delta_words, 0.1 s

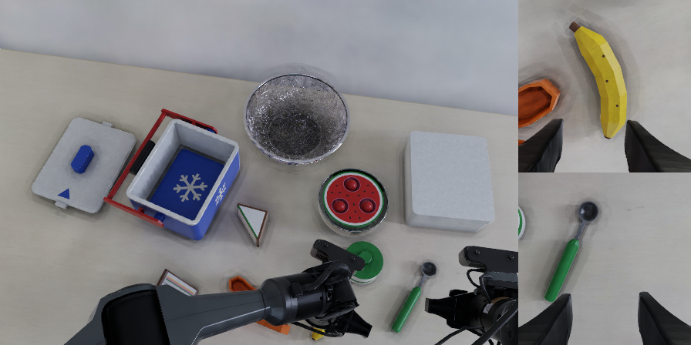R 326 816 186, 5 94 33, 99 1 -16, 46. L 100 892 193, 3 100 8, 90 1 -45, 44. Camera 963, 0 89 46, 100 0 0

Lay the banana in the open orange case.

R right 0 tipaway 0 close 1 L right 7 up 2 near 11 tipnear 1 open 1
